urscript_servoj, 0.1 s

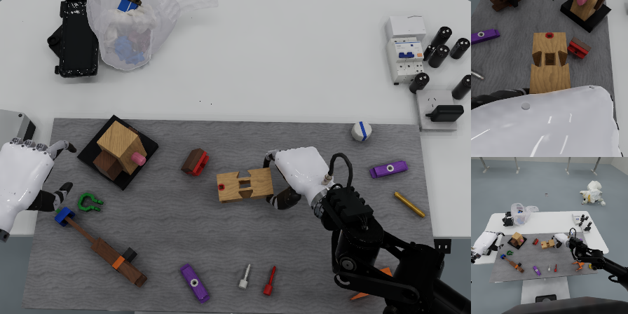R joints 35 -21 37 94 -101 15 -38, 428 -51 127, 0 71 -70, 98 13 14, 50, tips -56 106 188, -62 177 204, -63 120 151, -83 124 141, -103 129 132. L joints -45 67 2 -102 100 44 14, 412 285 229, 37 -55 -75, 83 -16 53, 52, tips 35 104 188, 38 190 198, 43 127 147, 64 131 139, 85 135 132. Camera 150 3 977, 36 1 -93, 2 -100 0
servoj([0.6036, -0.3700, 0.6524, 1.6409, -1.7551, 0.2643, -0.6655]) # right
rq_move(117) # right
set_thumb([-0.056, 0.106, 0.188]) # right
set_index([-0.062, 0.177, 0.204]) # right
set_middle([-0.063, 0.120, 0.151]) # right
set_ring([-0.083, 0.124, 0.141]) # right
set_little([-0.103, 0.129, 0.132]) # right
servoj([-0.7878, 1.1726, 0.0389, -1.7856, 1.7463, 0.7743, 0.2505]) # left
rq_move(109) # left
set_thumb([0.035, 0.104, 0.188]) # left
set_index([0.038, 0.190, 0.198]) # left
set_middle([0.043, 0.127, 0.147]) # left
set_ring([0.064, 0.131, 0.139]) # left
set_little([0.085, 0.135, 0.132]) # left

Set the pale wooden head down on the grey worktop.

servoj([0.5884, -0.3255, 0.6753, 1.5579, -1.7133, 0.2560, -0.6703]) # right
rq_move(252) # right
set_thumb([-0.057, 0.106, 0.188]) # right
servoj([-0.4272, 1.1266, -0.2695, -1.6827, 1.9159, 0.7757, 0.2379]) # left
rq_move(93) # left
